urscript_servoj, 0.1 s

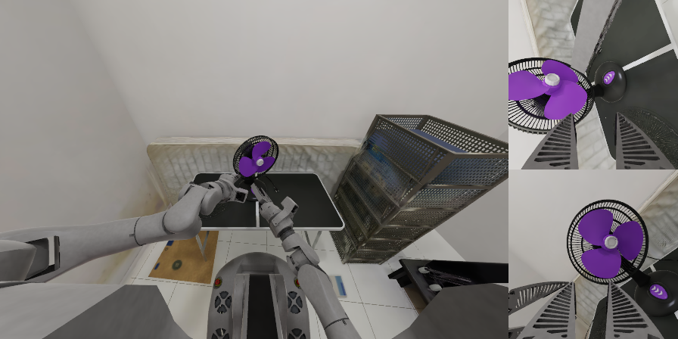R joints -99 4 -12 -105 38 -2 18, 378 8 305, 91 42 -1, 27 -59 -76, 54. L joints 43 60 69 -140 59 57 -48, 406 113 313, 79 -16 -60, -54 28 -79, 67. Base. Camera -108 24 811, 78 0 -62, 0 -100 0
servoj([-1.7246, 0.0667, -0.2113, -1.8338, 0.6664, -0.0387, 0.3152]) # right
rq_move(141) # right
servoj([0.7586, 1.0419, 1.2002, -2.4496, 1.0374, 0.9936, -0.8402]) # left
rq_move(112) # left
set_base([0.000, 0.000, 0.0000])

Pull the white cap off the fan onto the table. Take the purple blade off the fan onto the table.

servoj([-1.7214, 0.0667, -0.2113, -1.8338, 0.6664, -0.0387, 0.3152]) # right
rq_move(140) # right
servoj([0.6980, 1.0575, 1.2592, -2.4577, 1.1420, 0.9057, -0.9178]) # left
rq_move(113) # left
